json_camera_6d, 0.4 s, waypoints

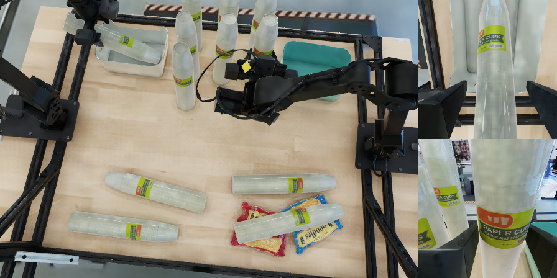R 138 -224 850, 11 -86 49, 99 12 -2, 50. L -294 -298 896, 11 32 94, -12 94 -31, 73. Camera 891, 1 -31 -95
{"right": {"position": [0.138, -0.224, 0.850], "rotation": [0.041, -0.491, -0.870, 0.993, 0.120, -0.021], "gripper": 0.050}, "left": {"position": [-0.294, -0.298, 0.896], "rotation": [0.987, 0.082, -0.141, -0.122, 0.944, -0.305], "gripper": 0.073}}

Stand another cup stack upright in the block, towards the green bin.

{"right": {"position": [0.138, -0.220, 0.860], "rotation": [0.039, -0.489, -0.871, 0.992, 0.122, -0.024], "gripper": 0.009}, "left": {"position": [-0.309, -0.292, 0.919], "rotation": [0.987, 0.083, -0.138, -0.122, 0.945, -0.304], "gripper": 0.074}}
